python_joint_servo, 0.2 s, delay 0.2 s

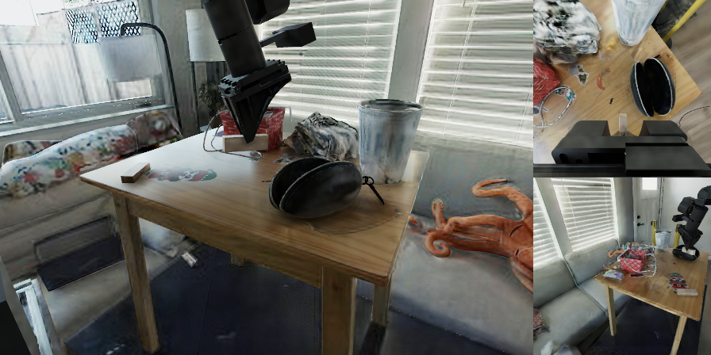R joints -7 113 98 -55 6 13, 414 -56 108, 32 -14 -94, -36 -93 2, 12. Camera 105 -440 244, 62 67 -40, 73 -68 -1
arm.servo_j([-0.114, 1.972, 1.705, -0.960, 0.107, 0.231])
arm.gripper.move(0.012)

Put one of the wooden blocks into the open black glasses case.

arm.servo_j([-0.240, 2.039, 1.841, -0.953, 0.001, -0.006])
arm.gripper.move(0.000)
